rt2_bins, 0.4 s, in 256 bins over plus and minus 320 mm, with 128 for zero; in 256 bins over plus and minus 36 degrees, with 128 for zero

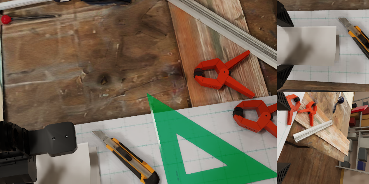R 271 -440 192, 76 33 -55, 38 -92 -2, 108. L 274 235 60, 0 0 -100, -100 1 0, 84. Camera 141 50 814, 34 -6 -94, -17 -99 0

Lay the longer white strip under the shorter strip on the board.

0 128 128 128 128 128 128 0 128 128 122 128 128 128 96
